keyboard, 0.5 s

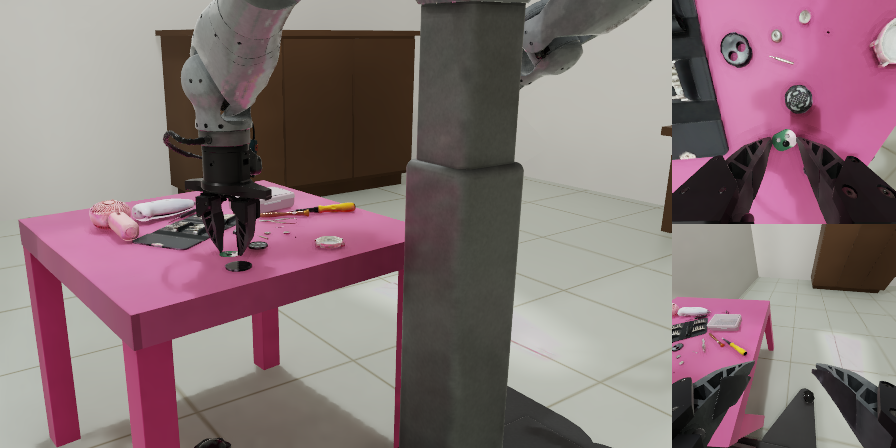R 201 158 1205, -53 61 60, 75 0 66, 79. L -165 311 955, 0 100 0, 88 -1 -47, 30. Camera 323, 0 28 96, 100 0 0

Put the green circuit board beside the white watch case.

L> r34 w1 x9
